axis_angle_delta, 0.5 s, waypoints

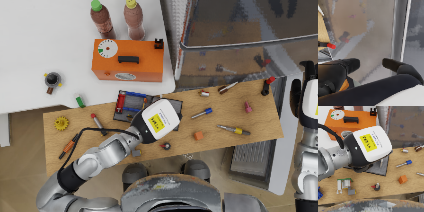R 318 -361 281, 80 -5 -60, 60 0 80, 41, tips -19 94 191, -20 149 198, -18 100 111, -38 101 107, -57 106 101. L 227 -4 147, 11 -23 -97, 49 -83 25, 40, tips 10 94 192, 12 151 198, 12 102 112, 31 108 109, 49 113 101. Camera 117 22 891, 21 -1 -98, -5 -100 0

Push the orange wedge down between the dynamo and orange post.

right position: 0.0 0.0 0.0; gripper: 3.9; thumb: 0.0 -0.1 0.0; index: 0.0 0.0 0.0; middle: 0.0 0.0 0.0; little: 0.0 0.0 0.0
left position: -3.8 -11.2 -7.6; rotation: 0.27 0.48 -0.83 24.2; gripper: 4.0; index: 0.0 0.0 0.0
